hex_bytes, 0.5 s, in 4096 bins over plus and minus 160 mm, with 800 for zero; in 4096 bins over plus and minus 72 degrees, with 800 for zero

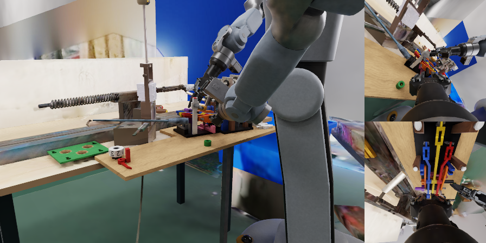R 33 197 1013, -54 79 -30, 48 -1 -88, 19. L 112 220 934, -12 35 93, 62 -70 35, 28. Camera 307, 0 25 97, 100 0 0

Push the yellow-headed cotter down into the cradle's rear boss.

80E8068027FE803800D1B7F87FE73D800800800B9A
